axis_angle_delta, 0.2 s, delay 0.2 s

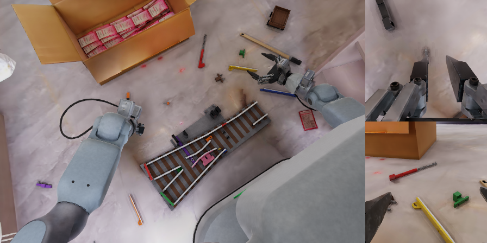R 414 -323 101, 92 28 -27, 29 -96 -1, 101. L 443 213 97, 18 -21 -96, -76 -66 0, 21. Camera 151 199 1089, 21 -14 -97, -55 -84 0

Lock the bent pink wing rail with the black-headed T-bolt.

left position: 0.6 0.8 -2.5; rotation: 0.11 0.29 0.95 2.3; gripper: 2.2
